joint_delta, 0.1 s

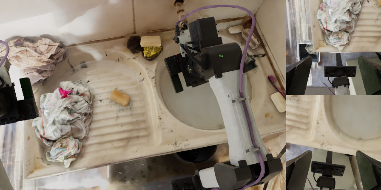R joints 2 87 101 -80 -4 -8, 296 -214 265, 40 8 -91, 19 -98 0, 83. L joints 12 84 111 -88 6 10, 268 273 316, 49 -1 -87, 0 -100 1, 87. Camera -10 -13 946, 39 -7 -92, -19 -98 0

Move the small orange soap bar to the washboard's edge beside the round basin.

R546530473541525519499
